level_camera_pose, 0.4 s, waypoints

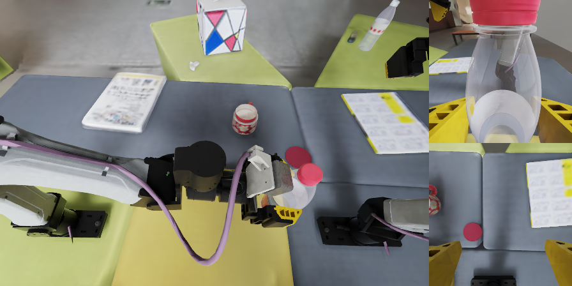R 436 255 344, 1 89 45, 100 0 -2, 94. L 139 335 108, 99 11 -5, -5 0 -100, 65. Camera 573, -1 84 55, 100 1 0
R609564336501589545600500498094 L535584277599511495495500400065

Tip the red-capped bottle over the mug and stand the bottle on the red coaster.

L535584277599512495495500400024
